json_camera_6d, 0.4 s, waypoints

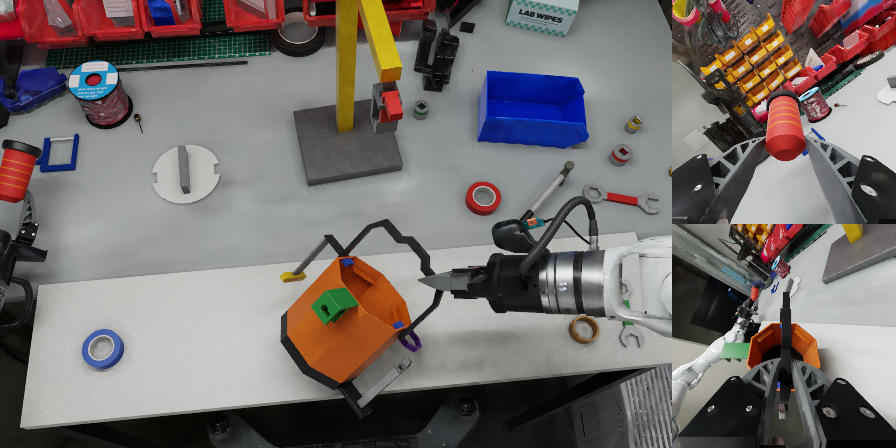R 121 73 770, -85 5 52, 52 1 86, 9. L -509 -50 915, -2 -88 47, 81 26 53, 42. Camera 899, 0 -44 -90
{"right": {"position": [0.121, 0.073, 0.770], "rotation": [-0.039, -0.999, 0.034, 0.518, 0.009, 0.855], "gripper": 0.009}, "left": {"position": [-0.509, -0.050, 0.915], "rotation": [0.592, -0.390, -0.705, 0.805, 0.263, 0.531], "gripper": 0.042}}

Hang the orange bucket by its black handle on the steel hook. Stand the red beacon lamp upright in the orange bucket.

{"right": {"position": [0.105, 0.053, 0.752], "rotation": [-0.224, -0.962, -0.154, 0.570, -0.257, 0.780], "gripper": 0.000}, "left": {"position": [-0.466, -0.065, 0.898], "rotation": [0.773, -0.209, -0.599, 0.621, 0.443, 0.646], "gripper": 0.000}}
